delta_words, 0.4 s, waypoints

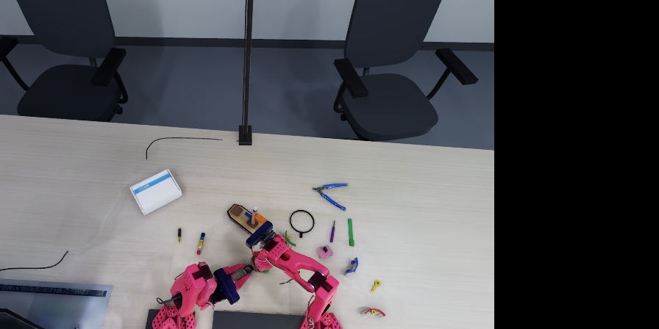R 86 857 242, 2 100 0, -85 2 -53, 7. L 18 860 228, 76 43 48, 53 0 -85, 19. Camera 878, 2 82 57, 100 -3 0

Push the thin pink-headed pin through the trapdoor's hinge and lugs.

R left 1 up 3 near 3 cw 1 open 13 L right 1 down 1 near 4 tipaway 0 close 19
